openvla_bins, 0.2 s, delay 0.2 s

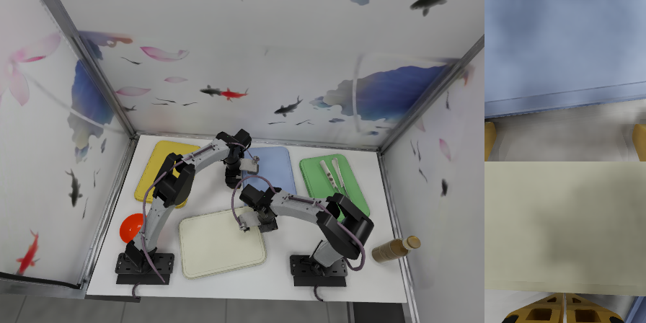R 84 241 970, -1 51 86, -21 -84 50, 0. L -19 57 1086, 17 52 84, -7 86 -51, 94. Camera 979, 1 -51 -86

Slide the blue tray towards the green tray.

128 128 128 128 128 128 0 149 130 127 126 138 122 255
